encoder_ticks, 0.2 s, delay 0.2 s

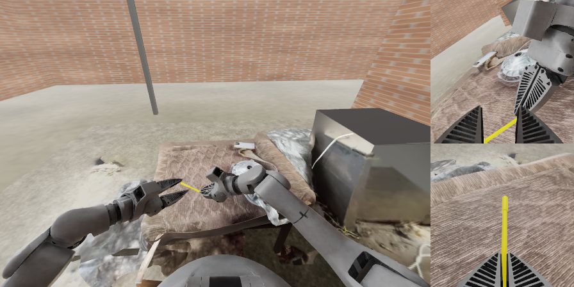R joints -34 -22 -36 -112 -6 -54 37, 538 84 163, 44 60 -67, 88 -46 16, 6. L joints 83 34 -15 -129 -1 9 -40, 477 160 267, 71 -60 -37, -70 -56 -43, 43. Base. Camera 38 24 754, 84 0 -54, -1 -100 -1
1658,1795,1634,773,1984,1430,2472,6,2994,2434,1880,577,2031,2150,1596,43,0,0,2048

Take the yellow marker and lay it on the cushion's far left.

1665,1654,1635,753,1957,1663,2509,0,2829,2537,1979,701,2073,2058,1526,45,0,0,2048
